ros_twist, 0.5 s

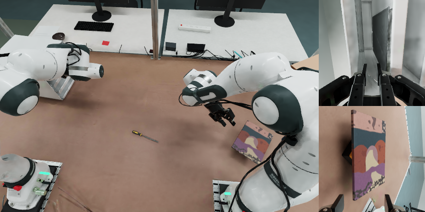R 332 -471 160, -46 -70 -55, -30 -45 84, 60. L 556 584 248, 9 99 -13, -4 -13 -99, 21. Camera -112 -145 989, 53 6 -84, 10 -100 0

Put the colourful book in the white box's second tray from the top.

right_twist: {linear: {x: 0.000, y: 0.000, z: -0.001}, angular: {x: 0.00, y: 0.00, z: 0.00}}
right_gripper: {position: 0.060}
left_twist: {linear: {x: 0.035, y: -0.008, z: -0.010}, angular: {x: -0.08, y: 1.19, z: -0.38}}
left_gripper: {position: 0.020}
